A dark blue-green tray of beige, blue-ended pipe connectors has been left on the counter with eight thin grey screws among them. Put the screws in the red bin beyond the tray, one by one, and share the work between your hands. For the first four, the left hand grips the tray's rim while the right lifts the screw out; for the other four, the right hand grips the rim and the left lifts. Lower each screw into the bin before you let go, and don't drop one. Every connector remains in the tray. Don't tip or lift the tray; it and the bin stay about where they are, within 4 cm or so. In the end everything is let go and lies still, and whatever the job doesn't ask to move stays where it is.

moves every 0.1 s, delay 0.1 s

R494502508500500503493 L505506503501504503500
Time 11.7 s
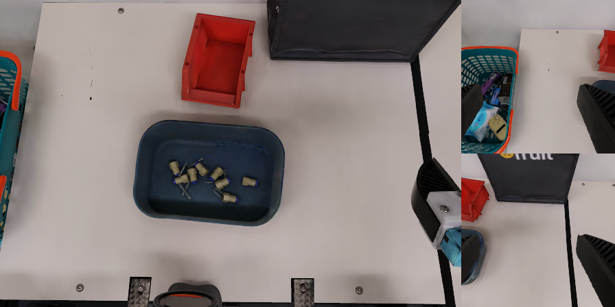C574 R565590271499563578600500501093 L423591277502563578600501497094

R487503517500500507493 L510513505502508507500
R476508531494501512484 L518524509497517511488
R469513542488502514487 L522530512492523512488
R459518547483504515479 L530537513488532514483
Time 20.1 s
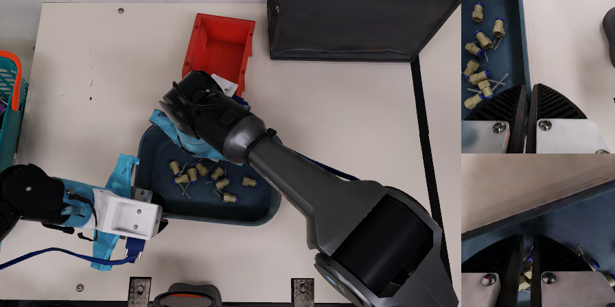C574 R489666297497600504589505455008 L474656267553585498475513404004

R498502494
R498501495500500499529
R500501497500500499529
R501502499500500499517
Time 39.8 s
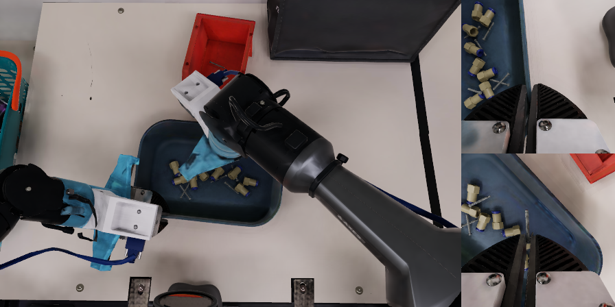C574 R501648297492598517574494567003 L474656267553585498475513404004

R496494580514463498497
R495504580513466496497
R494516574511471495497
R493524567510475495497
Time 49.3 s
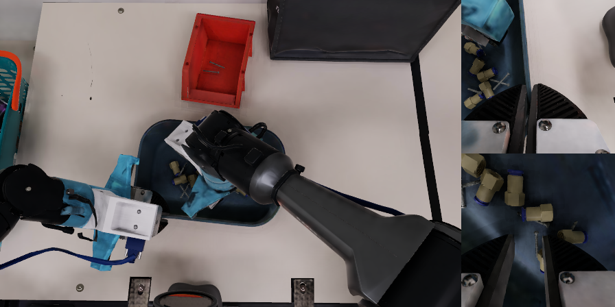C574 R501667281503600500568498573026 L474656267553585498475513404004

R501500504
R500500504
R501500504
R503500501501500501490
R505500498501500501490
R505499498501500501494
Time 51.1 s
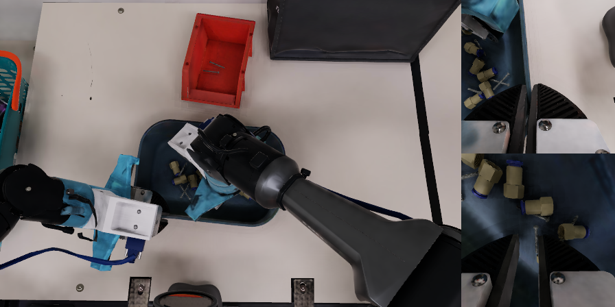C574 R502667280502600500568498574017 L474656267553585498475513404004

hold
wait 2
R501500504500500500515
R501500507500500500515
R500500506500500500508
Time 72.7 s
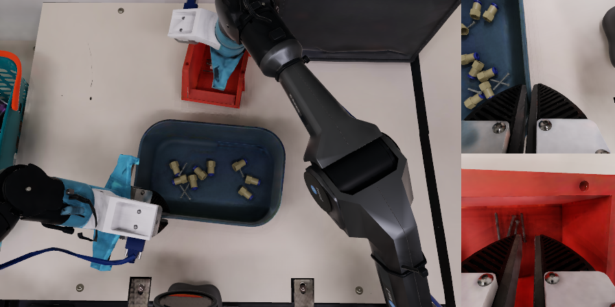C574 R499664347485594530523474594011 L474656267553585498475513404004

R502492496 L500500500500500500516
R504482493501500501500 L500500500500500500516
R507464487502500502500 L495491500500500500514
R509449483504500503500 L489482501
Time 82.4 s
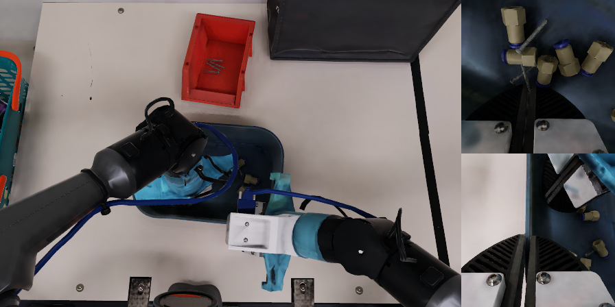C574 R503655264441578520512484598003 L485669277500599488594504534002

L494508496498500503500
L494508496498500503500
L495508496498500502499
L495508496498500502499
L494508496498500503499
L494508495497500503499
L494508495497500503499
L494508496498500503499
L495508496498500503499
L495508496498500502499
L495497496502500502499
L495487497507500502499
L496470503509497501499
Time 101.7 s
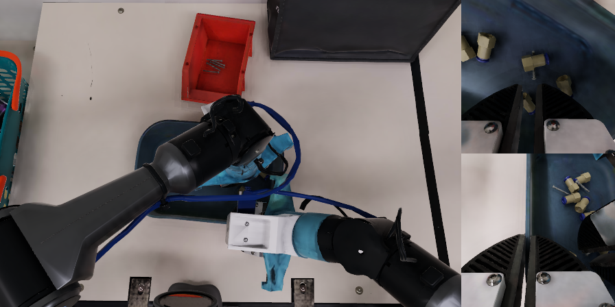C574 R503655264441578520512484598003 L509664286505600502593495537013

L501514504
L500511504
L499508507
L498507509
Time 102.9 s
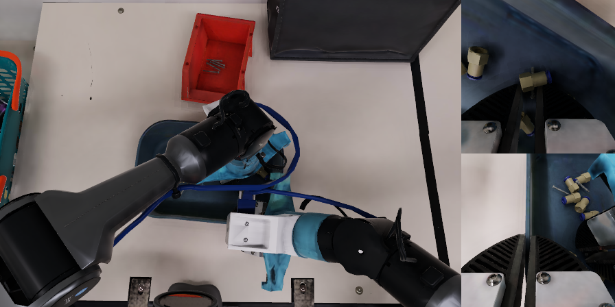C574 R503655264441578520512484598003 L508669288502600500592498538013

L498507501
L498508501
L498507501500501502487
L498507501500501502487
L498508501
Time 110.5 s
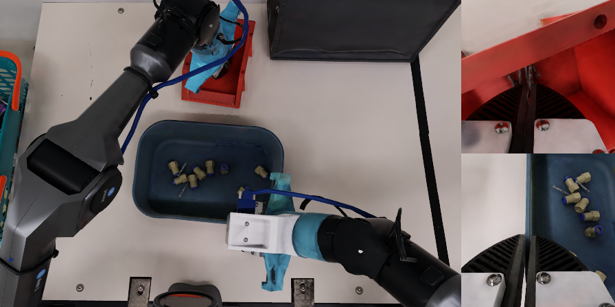C574 R503655264441578520512484598003 L501665343517595525550469581002

L500498501
hold
hold
hold
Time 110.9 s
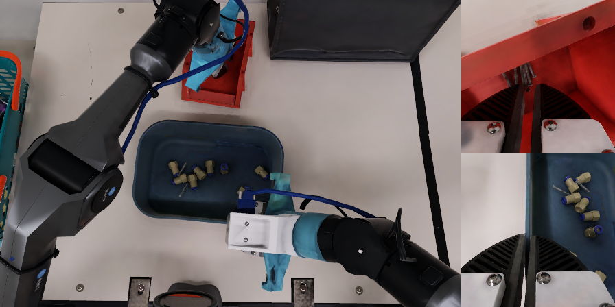C574 R503655264441578520512484598003 L502665344518595527550468580010

hold
L498491496
L497481493501500499500
L494466484503501498500
L491452476505501497500
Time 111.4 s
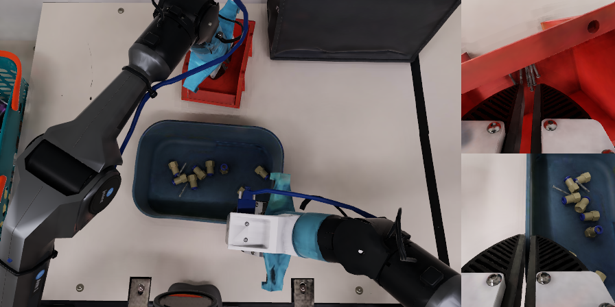C574 R503655264441578520512484598003 L500663343516595526551469581009

L489457461504514502510
L488466448502528508510
L486480436501538512506
L485489430499541514500
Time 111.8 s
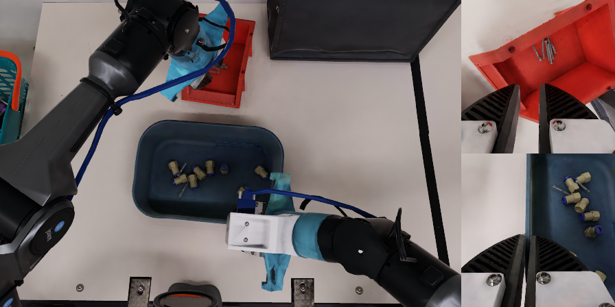C574 R503655264441578520512484598003 L495649330517595526564469570018

L484499427497542514500
L484505429496543513500
L483514431494544513500
L483520432492545513500
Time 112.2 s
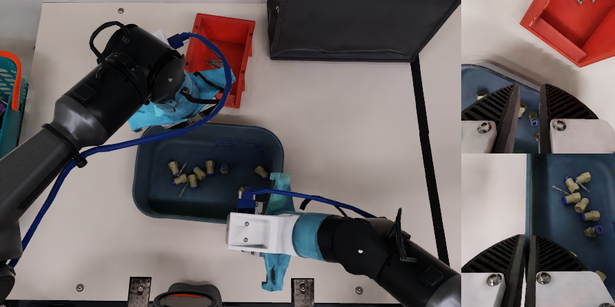C574 R503655264441578520512484598003 L489647309513598517591481538019

L485524436491544512500
L486525440491542512500
L489523452492533509500
L492521462494525507500
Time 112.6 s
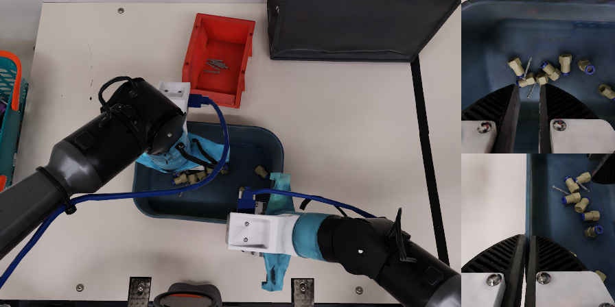C574 R503655264441578520512484598003 L482655286502600502599498486019

L495520478496514503500
L498520488498507501500
L501513496
L503507499
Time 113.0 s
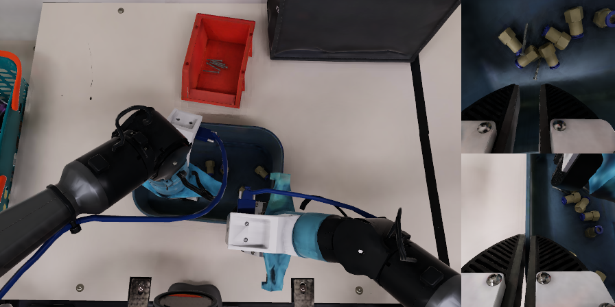C574 R503655264441578520512484598003 L479661278497600497595502470019

L502504499
L502504498
L502504498
L501503498
L501503498
L501504497
L501504498
L501504498
L501503498
L501503498
L501503498
L502503498
L501503498
L501503498
L501503498
L501503498
L501503498
L501503498
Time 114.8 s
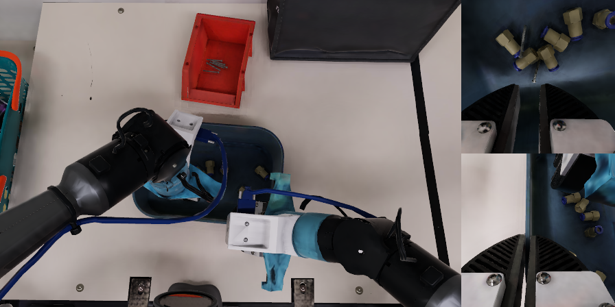C574 R503655264441578520512484598003 L479662278498600498595501470019

L501502499
hold
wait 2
L501505499499508501495
L501509498498516501495
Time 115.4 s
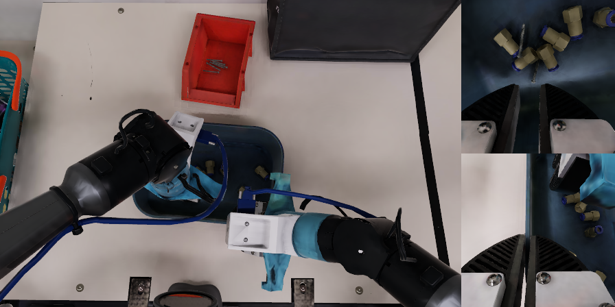C574 R503655264441578520512484598003 L479663278498600498595501468018

L501512498498514501500
L500513499499508501500
L500512499
L501510500
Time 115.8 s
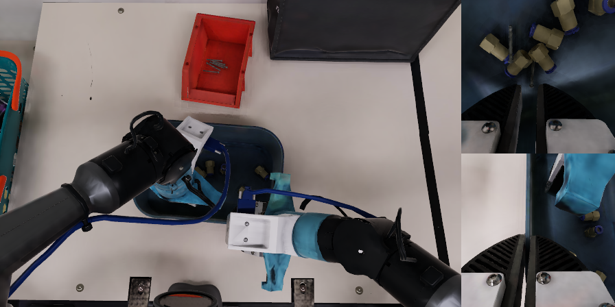C574 R503655264441578520512484598003 L479666277496600496590502456015

L501508502
L502506503
L501507502
L500509501
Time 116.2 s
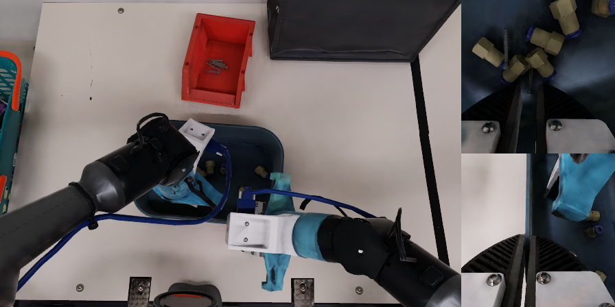C574 R503655264441578520512484598003 L480669278496600496590502456015

L499508500
L498508499
L498508499
L498508499
L498508499500499500486
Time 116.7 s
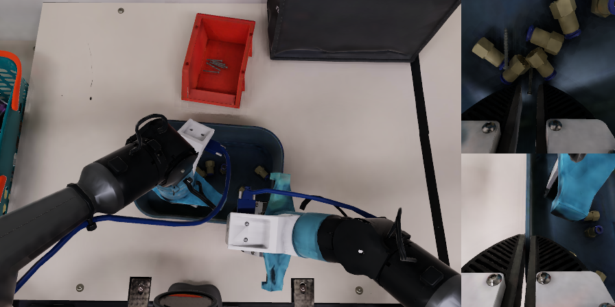C574 R503655264441578520512484598003 L480669278497600496590502456014

L498508499500499500486
L496508499
L494507500
L494507500
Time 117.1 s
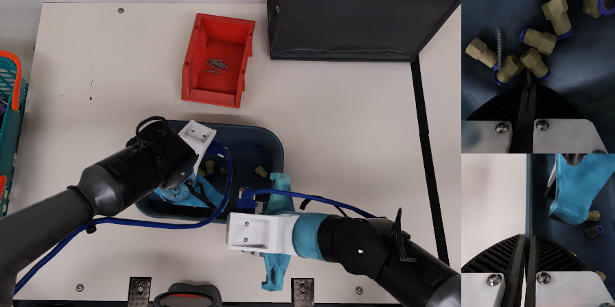C574 R503655264441578520512484598003 L481669277498600497590500456002

L494507500
L494507499
L494507499
L494508500
L494507500
L494507500
L494507499
L494507499
L494507499
L494496500
L494485500500499501499
L496468506502503500499
L499452514504507498499
L506448537510521496499
L509453554515532495499
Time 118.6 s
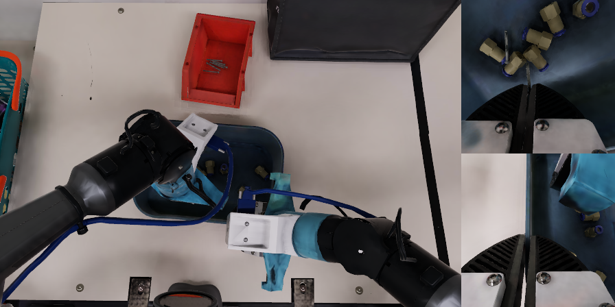C574 R503655264441578520512484598003 L482661279500600499587500450002

L511461568517539496499
L512467575518541496499
L514479579517540499499
L515488581517538501499
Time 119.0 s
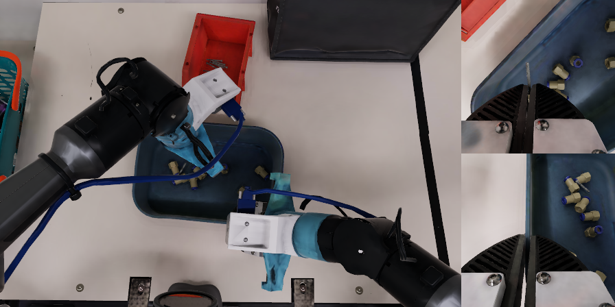C574 R503655264441578520512484598003 L487649300509599513558506419002

L517499582516534503499
L517507581515532505499
L516513576515531505499
L514515572515530505499
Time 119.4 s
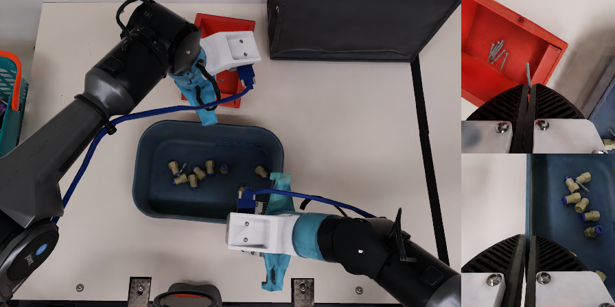C574 R503655264441578520512484598003 L494652326515596524521520404002

L511519557510520504499
L510522544505510502499
L507521527501503500499
L504518515
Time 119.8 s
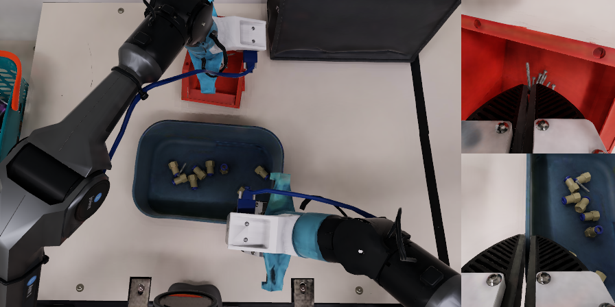C574 R503655264441578520512484598003 L497660344517594530499530405002

L501508507
L499499504
L498493503
L498492503
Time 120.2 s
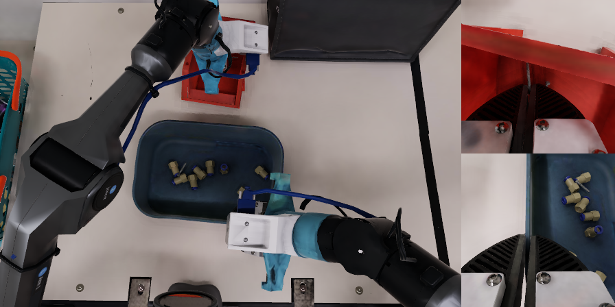C574 R503655264441578520512484598003 L499667347516595528496529404002

L498492503
L498492503
L499492503
L498492503
L499492503
L499493502
L499493502
L499493502
L499493502
L499493502501499499514
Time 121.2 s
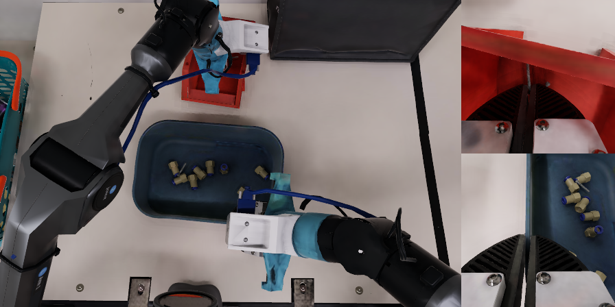C574 R503655264441578520512484598003 L499667347516595528497529404002

L499493502501499499511
L499493502501499499507
L498493503
L498493503
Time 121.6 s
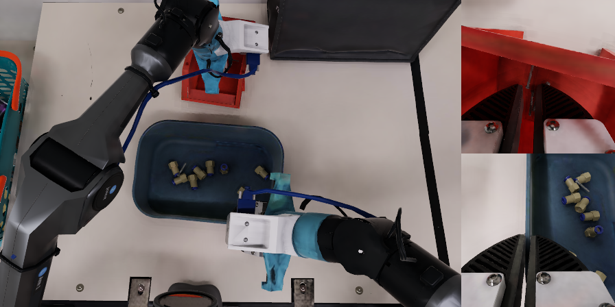C574 R503655264441578520512484598003 L499667347516595528497529404012

L499493502
L497484498
L495474495
L491465482500494497500
L487462470498489496500
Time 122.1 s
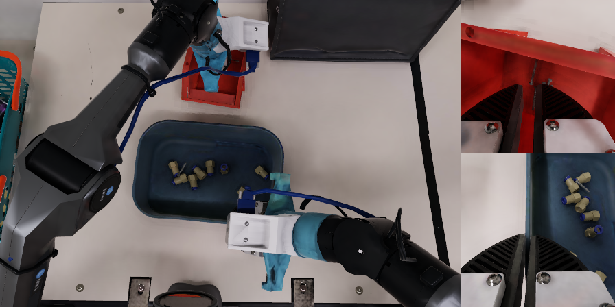C574 R503655264441578520512484598003 L498662346517594529497530405012

L483465453493476493500
L484468442490466490500
L485472434488459489500
L485475432488457488500
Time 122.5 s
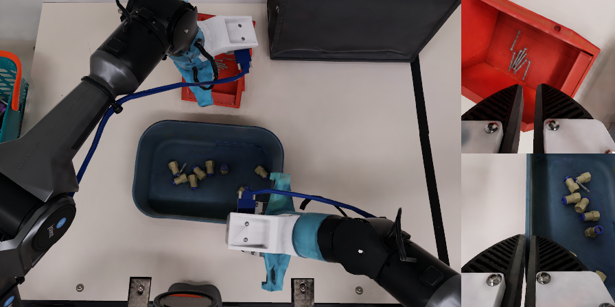C574 R503655264441578520512484598003 L492651330515596525526521406012

L484486433486456491500
L483496433485455493500
L485514442484456497500
L487528451483458499500
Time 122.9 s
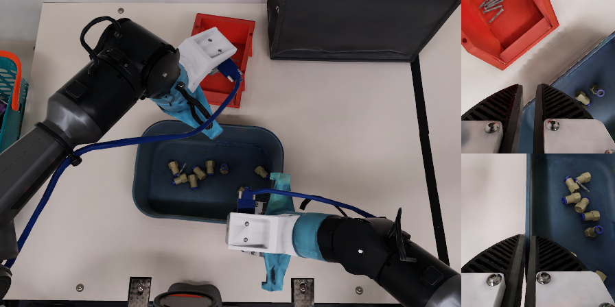C574 R503655264441578520512484598003 L487646309513598518570504428012

L491537467485470503500
L493541478487482506500
L498535488490491506500
L500531492492495505500
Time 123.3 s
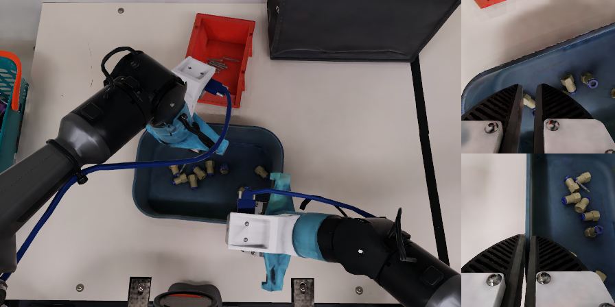C574 R503655264441578520512484598003 L483656298504600506589499454012

L500519495495497503500
L501509496497499501500
L501504497
L501503498
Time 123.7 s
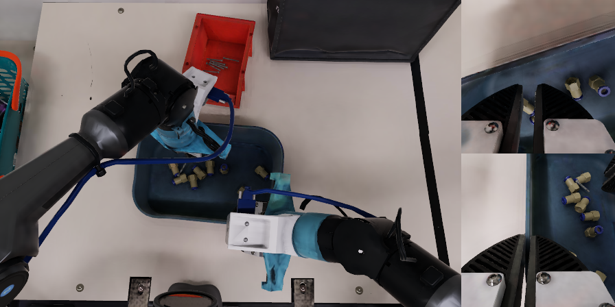C574 R503655264441578520512484598003 L483662297501600502590500457012

L501503498
L500503498
L500502498
L500502498
L500503498
L500503498
L500503498
L501502498
L500502498
L500502498
L500502498
L500502498
L500502498
L500502499
L500502499
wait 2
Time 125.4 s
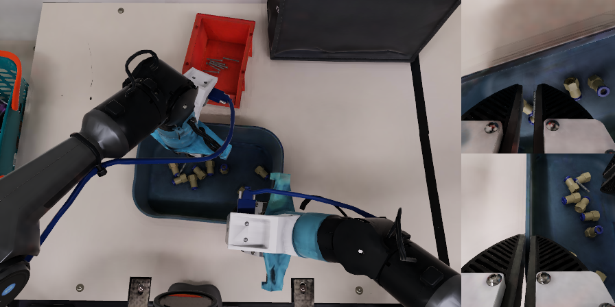C574 R503655264441578520512484598003 L483662297501600501590500457012

hold
L501505499499500501500
L501510499498500502500
L501513498497500502500
L501513499497500502500
L502509500
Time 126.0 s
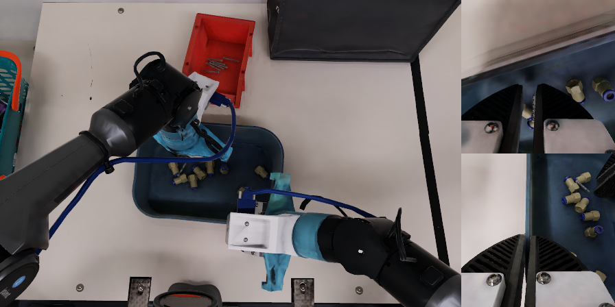C574 R503655264441578520512484598003 L483666296499600498590500457012

L502505501
L503501499501500500507
L504500497501500499507
L503500495501500499507
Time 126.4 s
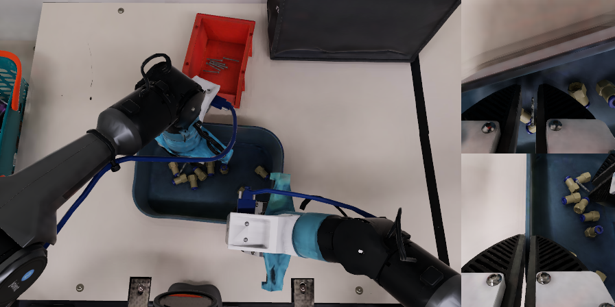C574 R503655264441578520512484598003 L483668296497600496590501457015

L501499494
L499497495501499499505
L498495496
L497495497501499499506
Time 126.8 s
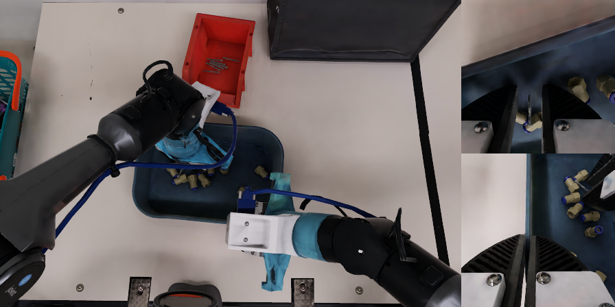C574 R503655264441578520512484598003 L483669294497600496590501457022

L496495497502500499505
L498496499
L500496500
L502497501501500499485
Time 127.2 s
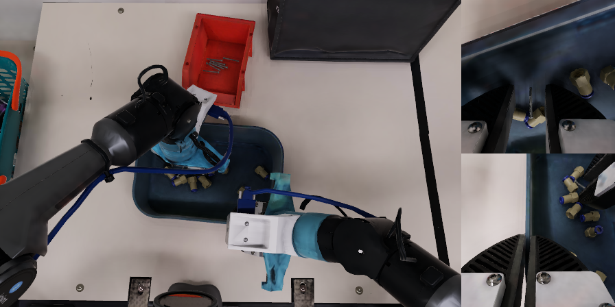C574 R503655264441578520512484598003 L481669292497600496590501457028

L502497501501500499485
L502500502502500499491
L502502502
L502504501
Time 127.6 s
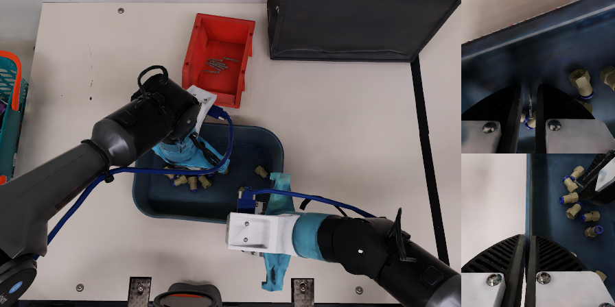C574 R503655264441578520512484598003 L481669292498600496590501457014

L501505500
L500505499
L499505498
L499505498
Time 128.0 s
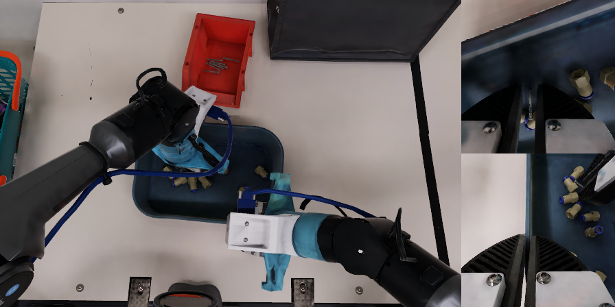C574 R503655264441578520512484598003 L481669292499600497590500457013

L499504498
L500504498499499501487
L500504498499499501487
L498504499
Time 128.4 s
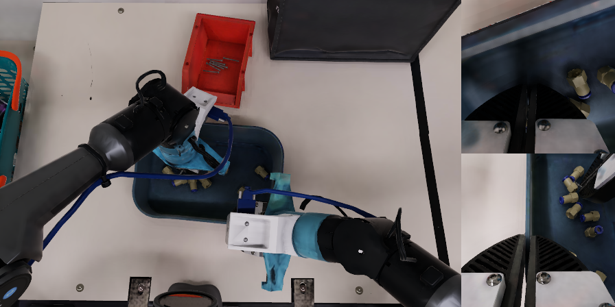C574 R503655264441578520512484598003 L482669292499600498590500457002

L497504499
L497504499
L498504499
L498504499
L497504499
L497504499
L498504499
L498504499
L497504499
L497504499
L498504499
L497504499
L497504499
L497504500
L497504500
L498504499
L497504499
L497504499
L498504499
L498504499
L497504499
L498504499
L498504499
L497504500
L497504499
L498504499
L497504499
L497504499
L498494500
L498483499
L500466505504504498499
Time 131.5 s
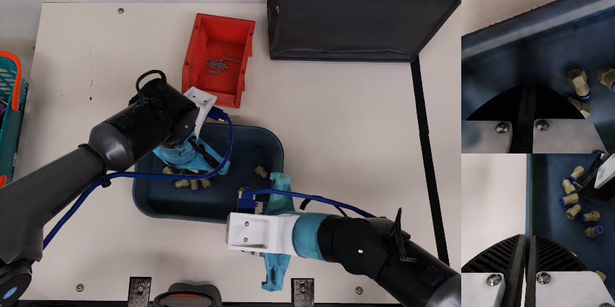C574 R503655264441578520512484598003 L482669292499600498590500457001

L502451511509509495499
L509441528516522493499
L513439542520533493499
L516453558522540496499
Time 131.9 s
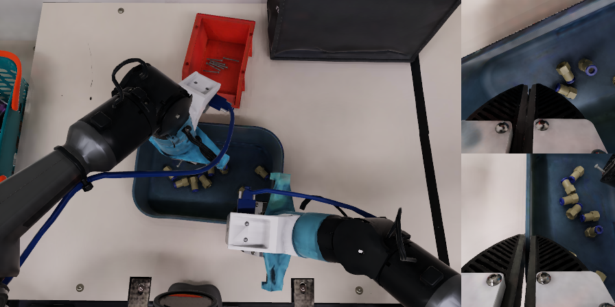C574 R503655264441578520512484598003 L484658294504600503586498449001

L517466568522543499499
L518489575519540503499
L520507577516538506499
L519519572514535508499
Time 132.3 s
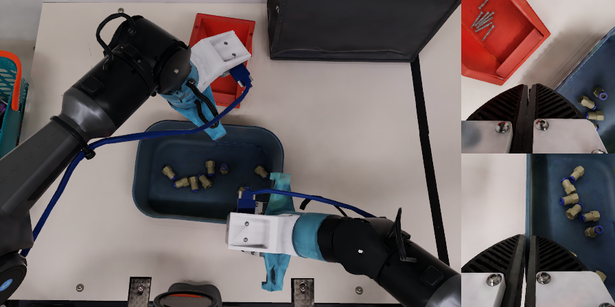C574 R503655264441578520512484598003 L491647313515597519554508416001

L517523568513534508499
L513525553509523506499
L510527541505512504499
L506523525502503502499
